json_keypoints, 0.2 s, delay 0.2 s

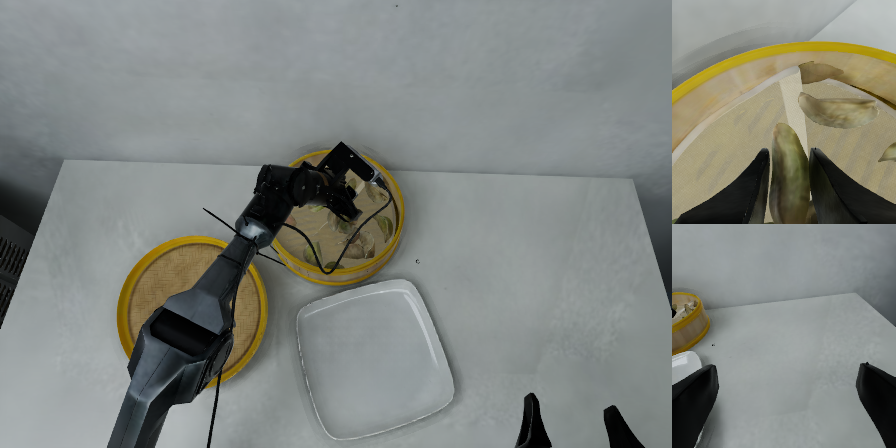R 177 -306 161, 96 -9 -26, -12 -99 -8, 102. L 567 -10 48, 41 -42 -81, -72 -69 -1, 26. Camera 149 0 777, 43 1 -90, 2 -100 -1
{"right": {"points": [62.2, -294.9, 192.7, 184.5, -245.8, 165.9, 170.3, -366.2, 156.3]}, "left": {"points": [517.2, 41.0, 145.0, 550.1, -25.8, 48.1, 583.4, 6.2, 48.3]}}

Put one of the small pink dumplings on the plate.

{"left": {"points": [524.5, 53.1, 147.0, 559.5, -12.9, 50.9, 589.5, 15.4, 51.2]}}
